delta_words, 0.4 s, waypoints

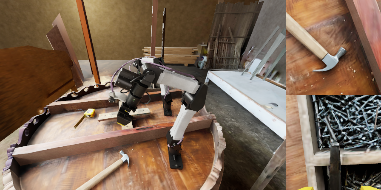R -58 510 1221, -23 97 1, 11 1 99, 32. L -90 358 452, -47 88 3, 9 1 100, 94. Camera 663, 0 48 88, 100 0 0

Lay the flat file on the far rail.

R left 5 down 48 near 1 ccw 1 open 1
